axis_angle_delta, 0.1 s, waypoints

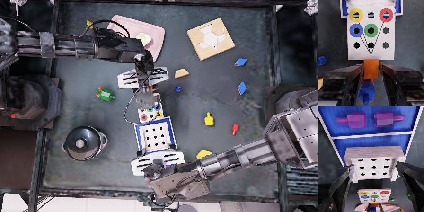R -145 11 47, 25 6 -97, -21 98 0, 68. L 50 53 54, -25 -5 -97, -21 98 0, 26. Camera -104 4 708, 15 1 -99, 4 -100 0

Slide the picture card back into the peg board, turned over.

right position: 0.0 -0.3 -0.5; rotation: -0.73 -0.66 0.17 0.2; gripper: 6.8
left position: -0.1 0.0 -0.9; rotation: -0.64 0.35 -0.68 0.5; gripper: 1.5
